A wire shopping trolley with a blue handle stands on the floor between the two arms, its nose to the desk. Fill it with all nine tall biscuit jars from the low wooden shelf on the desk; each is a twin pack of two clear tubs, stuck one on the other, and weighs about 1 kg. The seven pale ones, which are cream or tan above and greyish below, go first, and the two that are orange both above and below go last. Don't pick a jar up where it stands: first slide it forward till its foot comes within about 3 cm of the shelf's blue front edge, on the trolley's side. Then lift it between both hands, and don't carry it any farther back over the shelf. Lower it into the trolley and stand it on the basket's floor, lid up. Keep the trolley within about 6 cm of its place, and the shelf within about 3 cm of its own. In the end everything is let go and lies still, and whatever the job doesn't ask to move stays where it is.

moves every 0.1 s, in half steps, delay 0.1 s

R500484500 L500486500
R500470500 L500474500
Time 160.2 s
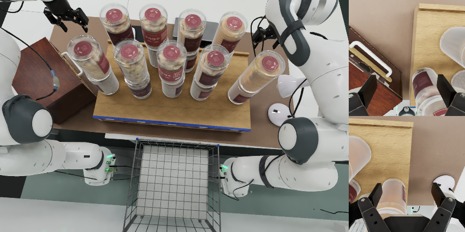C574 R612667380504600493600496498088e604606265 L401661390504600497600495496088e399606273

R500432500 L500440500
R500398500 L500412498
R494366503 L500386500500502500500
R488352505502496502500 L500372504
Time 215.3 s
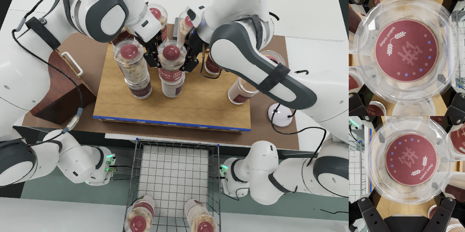C574 R513647347462592502506500600087e615604255 L496647349536593496490499401088e397604260

R483504510 L514500502500494498500
R483502508 L514500502500492498500
R483502508 L514500502500492498500
R485502508 L514500502502494498500
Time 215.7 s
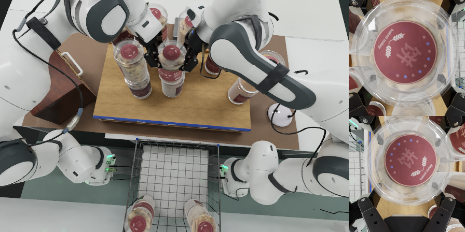C574 R513647347462592502507500600087e615604255 L497647349536593496490499400088e397604260

R488502505 L512500503
R490500503 L510500503
R490500501 L510500503
R490500501 L510500503
R490500501 L510500503
R490500501 L510500503
R490500501 L510500503
R490500501 L510500503
R490500501 L510500503
R490500501 L510500503
R490500501 L510500503
R490496501500500498490 L512496503502498498490
R488490501500500498490 L512490503502498498490
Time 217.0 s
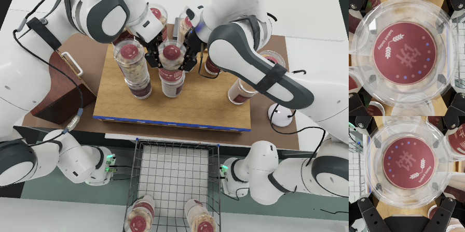C574 R512647348462592503508500600088e614604255 L497647349536593496492499400088e397604260

R487488491498500498490 L511486493500498498490
R486484479 L510484481
R483484456496500500490 L509484457498498498490
R481486432494500503490 L507484433
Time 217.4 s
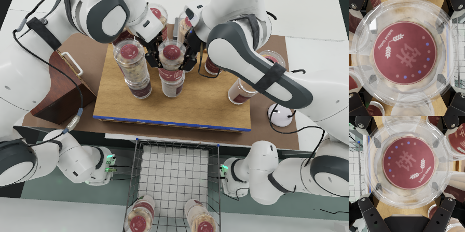C574 R512647348463593503508500600087e614604255 L497647349536593496492499400087e397604259

R478486402 L506486403
R475486380 L505486381
R477486382499500506490 L508486383
R477486376499500508490 L509484376
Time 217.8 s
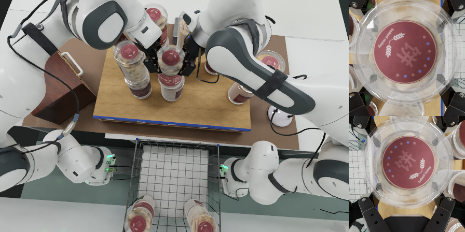C574 R512647340466594501508502600086e616604253 L495647341536593495493497400086e394605255

R479484376501500510490 L511484376
R480484385501500510490 L514484386
R480484384503500510490 L514484384501502494490
R479484382503500510490 L516484384501502492490
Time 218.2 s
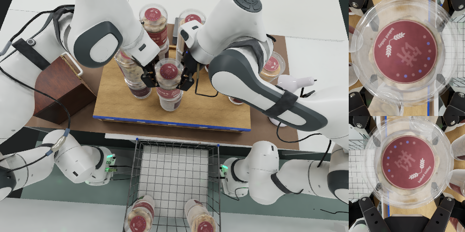C574 R510647326466594499508504600086e622605249 L494647327534594494494496400085e387606247

R481484393503500512490 L517484394501502492490
R479472402505500512490e549514467 L522472401501502492490
R478460408505500512490e541512469 L524462407501502490490
R475436420505500512490 L532436418501502490490
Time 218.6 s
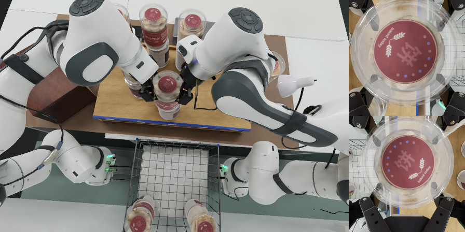C574 R509647313467594499508504600085e628606246 L492647315533594494493496400085e382608241

R470414429505498512490 L538414426501500488490
R473418420505498513490 L543420417501500488490
R478428408505498513490 L550430404503500488490
R479444416505498513490 L551446414501500486490
